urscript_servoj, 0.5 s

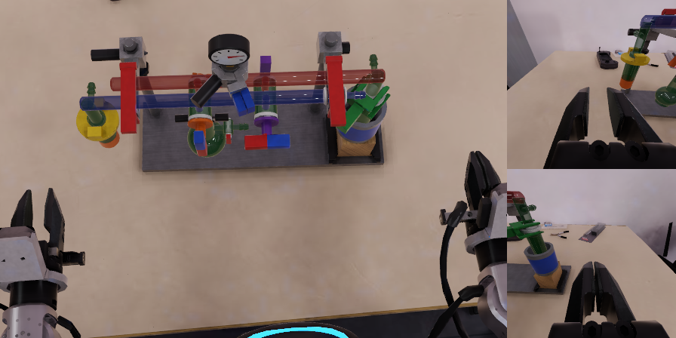R joints 15 -57 -19 -39 66 17 -21, 299 -246 162, 99 2 -15, 2 -100 0, 3. L joints 28 71 17 -36 -70 -3 24, 287 263 159, 99 2 -16, 2 -100 1, 22. Camera 82 29 927, 28 -2 -96, -6 -100 0
servoj([0.2652, -0.9934, -0.3279, -0.6810, 1.1452, 0.3003, -0.3644]) # right
rq_move(245) # right
servoj([0.4800, 1.2414, 0.2931, -0.6225, -1.2188, -0.0592, 0.4122]) # left
rq_move(185) # left

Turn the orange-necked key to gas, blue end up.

rq_move(120) # right
servoj([0.4856, 1.2406, 0.3006, -0.6154, -1.2188, -0.0601, 0.4076]) # left
rq_move(173) # left
